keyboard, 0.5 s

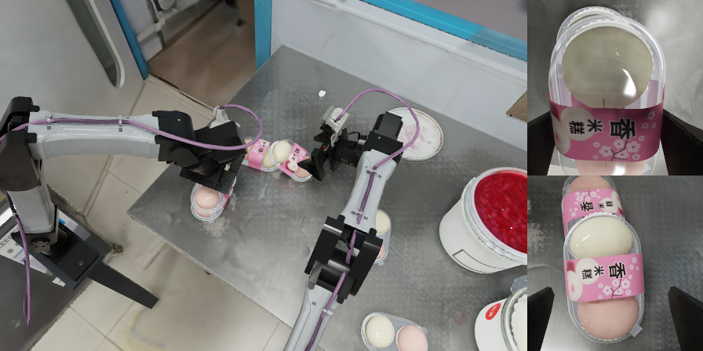R 117 710 475, -80 31 51, 53 -3 85, 87. L -122 719 390, 14 91 39, 92 3 -40, 74. Camera 823, 0 87 49, 100 0 0

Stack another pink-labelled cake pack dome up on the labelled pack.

L> a4 f17 w3 x6
